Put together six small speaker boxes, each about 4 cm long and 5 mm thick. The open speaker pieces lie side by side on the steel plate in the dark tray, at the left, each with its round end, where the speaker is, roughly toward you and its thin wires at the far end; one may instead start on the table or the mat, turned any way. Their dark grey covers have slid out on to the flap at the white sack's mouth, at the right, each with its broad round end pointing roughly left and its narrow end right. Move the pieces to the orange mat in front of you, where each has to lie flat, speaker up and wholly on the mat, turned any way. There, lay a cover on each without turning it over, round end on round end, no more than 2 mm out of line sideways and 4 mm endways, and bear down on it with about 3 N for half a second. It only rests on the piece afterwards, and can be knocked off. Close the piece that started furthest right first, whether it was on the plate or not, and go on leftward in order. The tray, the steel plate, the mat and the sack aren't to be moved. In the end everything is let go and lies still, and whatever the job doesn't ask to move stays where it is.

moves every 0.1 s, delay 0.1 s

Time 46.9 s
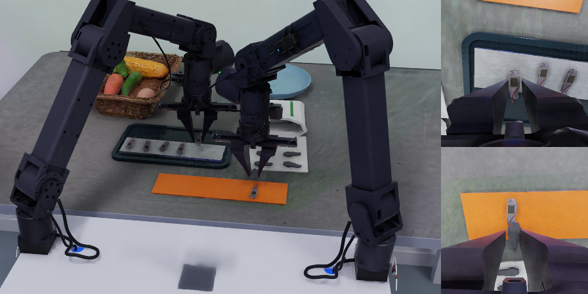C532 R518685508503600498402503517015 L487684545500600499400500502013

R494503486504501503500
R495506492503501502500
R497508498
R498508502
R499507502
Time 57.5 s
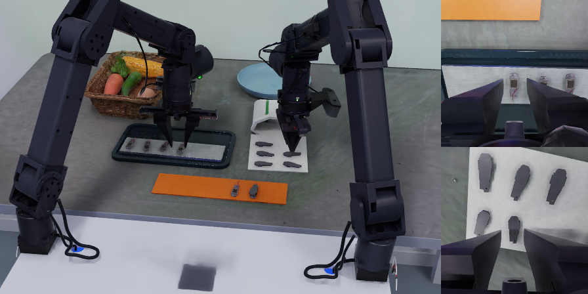C532 R539688543500600497491503600025 L476686542500600499401500513026

L500502501
L500502501
L500502501
L500502501
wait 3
R500502500 L500501505
R500504500 L499502508500499500500
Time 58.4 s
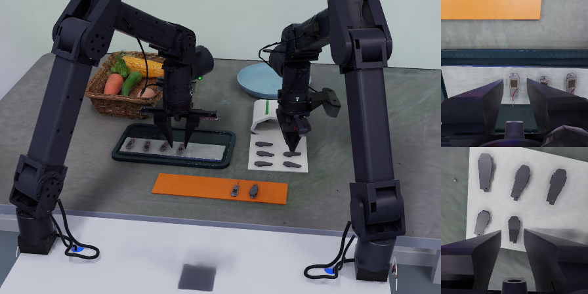C532 R539688543500600497491503600025 L477686543500600499401500514026

R499510501 L499506507
R499513502 L500508503
R499512502 L501508501
R499508503 L501506500
R499504503 L500504499
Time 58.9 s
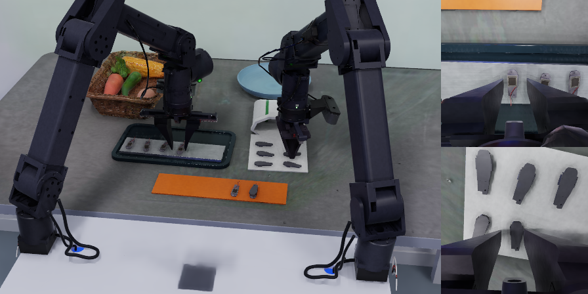C532 R539692543500600496491504599025 L476689545500600499401500512026

R500502503 L500502499
R500502502501500500492 L500502499500500500496
R500502502501500500492 L500503499
R500502501500500500488 L500503499500500500484
R500501500500500500492 L499503499499500500486
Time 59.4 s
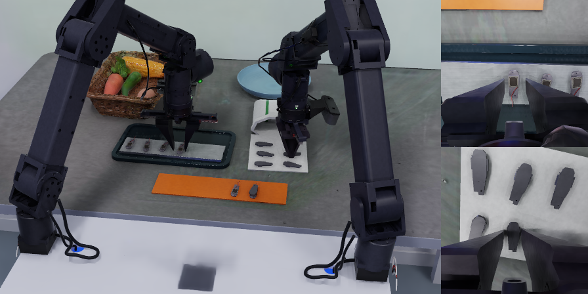C532 R539692544500600498491502600017 L477689545500600500401500513017

R500502499499500500492 L498503499499500500492
R500502498499500500494 L498501499
R500495500501500500495 L500495500501500499500
R500489502503500501495 L501489501502500498500
R497486498502496501504 L500487501500500500505
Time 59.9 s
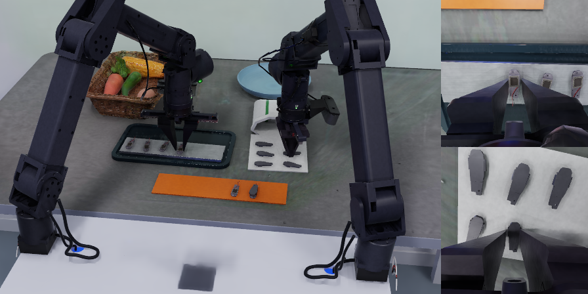C532 R539692543500600498491502600015 L477689545501600500401501513013

R492482497502493501500 L500486501498500501500
R479482483502479500500 L500487500
R467483470502466500500 L499490498
R454487456502452500500 L499493498
R448491450503444501500 L499496499
